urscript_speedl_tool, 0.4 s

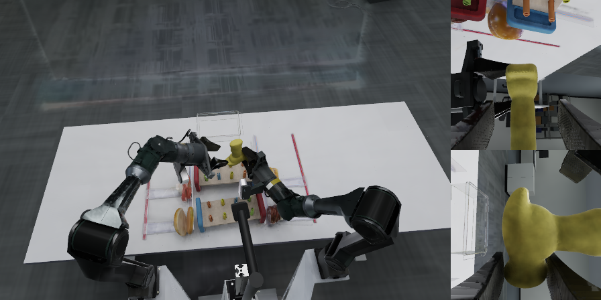R 48 780 466, -53 10 84, 1 -99 13, 37. L -39 734 440, 74 61 30, -39 2 92, 54. Camera 1001, -2 85 53, 100 3 0

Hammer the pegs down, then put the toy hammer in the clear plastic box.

speedl(in_tool([0.000, 0.001, 0.000, 0.00, 0.00, 0.00]), a=5) # right
rq_move(255) # right
speedl(in_tool([0.007, -0.003, 0.024, -0.02, -0.02, -0.01]), a=5) # left
rq_move(115) # left
